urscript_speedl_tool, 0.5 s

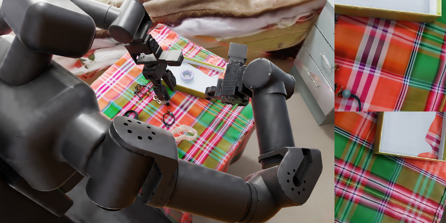R 194 848 548, 8 93 37, 97 0 -22, 63. L 10 935 637, 40 91 -15, -35 0 -94, 33. Camera 990, 0 86 51, 100 0 0

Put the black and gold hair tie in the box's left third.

speedl(in_tool([0.000, 0.000, 0.000, 0.00, 0.00, 0.00]), a=5) # right
rq_move(61) # right
speedl(in_tool([-0.009, 0.028, 0.008, -0.09, 0.00, 0.17]), a=5) # left
rq_move(152) # left
